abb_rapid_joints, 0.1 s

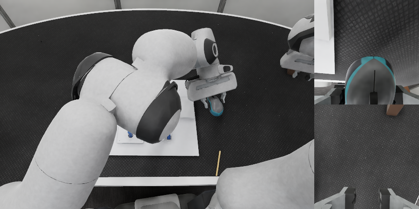R joints -16 4 -26 -133 3 137 26, 381 -590 223, 0 0 -100, -41 -91 0, 28. L joints -46 50 3 -79 -39 95 7, 373 -277 117, -71 -15 -69, 18 -98 2, 51. Camera -11 13 809, 51 -8 -86, -14 -99 0
T_ROB_R: MoveAbsJ [-15.9,3.7,-25.9,-133.5,2.5,136.7,25.7], vmax, fine, tool0;
T_ROB_R: g_MoveTo 27.9;
T_ROB_L: MoveAbsJ [-46.3,49.9,2.9,-78.6,-39.0,95.3,7.0], vmax, fine, tool0;
T_ROB_L: g_MoveTo 50.8;

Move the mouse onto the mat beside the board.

T_ROB_R: g_MoveTo 28.7;
T_ROB_L: MoveAbsJ [-47.1,59.9,1.3,-63.3,-39.6,92.4,-0.1], vmax, fine, tool0;
T_ROB_L: g_MoveTo 38.2;
